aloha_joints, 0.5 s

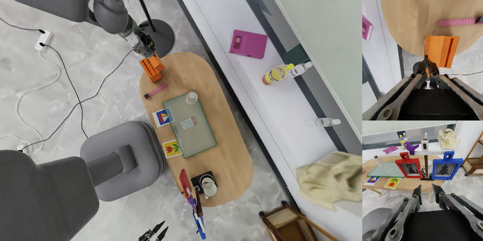R joints -147 45 40 116 33 25 9, 167 -343 213, 81 15 -57, 19 -98 0, 29. L joints -23 -13 90 -94 -12 21 33, 422 482 188, 27 6 -96, -95 -17 -28, 8. Camera 411 54 841, 2 6 -100, 93 -37 0
[-0.397, -0.235, 1.569, -1.645, -0.211, 0.364, 0.575, 0.09, -2.562, 0.786, 0.700, 2.032, 0.571, 0.440, 0.151, 0.33]

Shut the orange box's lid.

[-0.222, -0.053, 1.673, -1.896, -0.132, 0.420, -0.070, 0.00, -2.562, 0.786, 0.700, 2.032, 0.571, 0.440, 0.151, 0.34]
